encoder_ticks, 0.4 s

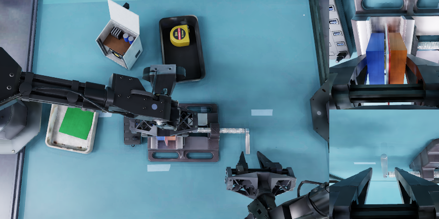R joints 42 22 23 -31 80 -32, -115 -195 56, 69 -2 -72, 1 100 -2, 33. L joints -5 22 1 0 64 -94, -42 22 82, 0 -2 -100, -1 -100 2, 46. Camera -152 4 806, 22 3 -98, 0 -100 -3
2531,2296,2313,1699,2962,1680,33,1992,2299,2064,2044,2774,974,46

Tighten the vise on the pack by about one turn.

2531,2296,2313,1699,2962,1680,32,1992,2322,2061,2042,2774,976,2
